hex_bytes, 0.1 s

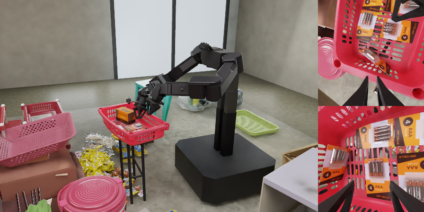R -133 708 1726, -19 84 -50, -43 39 81, 59. L -57 626 1588, -42 91 7, 67 26 70, 13. Camera 797, 0 34 94, 100 0 0

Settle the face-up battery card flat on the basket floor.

8207F07778B18578576708017E08317D67C2727DB8
